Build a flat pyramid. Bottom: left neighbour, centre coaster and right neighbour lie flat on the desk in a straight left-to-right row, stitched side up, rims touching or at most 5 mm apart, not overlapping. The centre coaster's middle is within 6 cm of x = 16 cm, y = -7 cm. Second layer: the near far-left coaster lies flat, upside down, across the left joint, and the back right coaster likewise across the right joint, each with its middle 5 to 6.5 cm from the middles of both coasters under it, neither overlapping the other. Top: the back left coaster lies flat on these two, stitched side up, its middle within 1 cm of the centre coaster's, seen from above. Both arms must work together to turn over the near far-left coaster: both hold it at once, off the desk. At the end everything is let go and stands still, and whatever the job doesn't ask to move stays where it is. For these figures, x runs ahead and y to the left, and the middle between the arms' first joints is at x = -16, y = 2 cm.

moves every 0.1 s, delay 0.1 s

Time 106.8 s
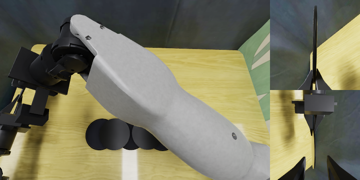C566 R433577286421561495439421501032e560583233 L410598289497510599568573495004e390580129

R469509501502500503500 L489487473504500510497
R468510502 L496495487501500504497
R475506503 L499496497
R481503502 L499496499
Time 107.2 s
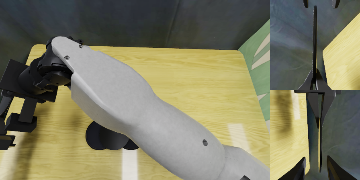C566 R422583284420559494441419500032e552586230 L406593279496504600558581499004e384572120

R490498504501500502468 L499497500
R496494505501500501468 L499498500
R500492506501501501482
R502494506 L499497500
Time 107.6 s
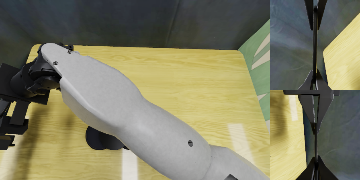C566 R417585283418557493443418500004e548587230 L406593279496504600558582499004e384572120

R503494506 L499498500
R502494506 L499498500
R502496504
R501497503
